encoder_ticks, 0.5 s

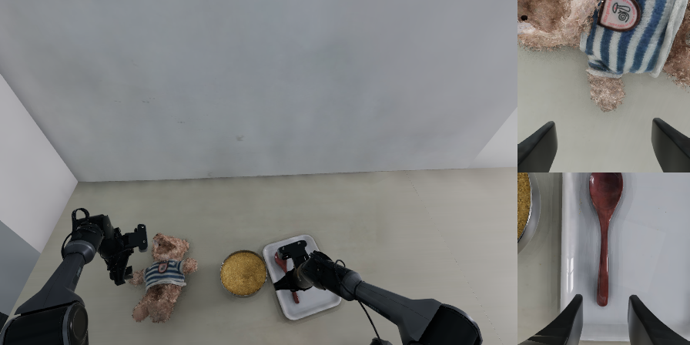R joints 40 77 -41 -11 42 31, 218 -149 118, 28 5 -96, 28 -96 2, 32. L joints 12 85 -58 -1 63 83, 268 349 146, 6 0 -100, -94 -33 -5, 69. Camera -98 -16 927, 68 -3 -73, -4 -100 1
2507,2927,1587,1918,2531,2404,32,2187,3014,1392,2040,2762,2993,69

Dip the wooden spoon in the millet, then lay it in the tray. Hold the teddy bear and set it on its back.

done
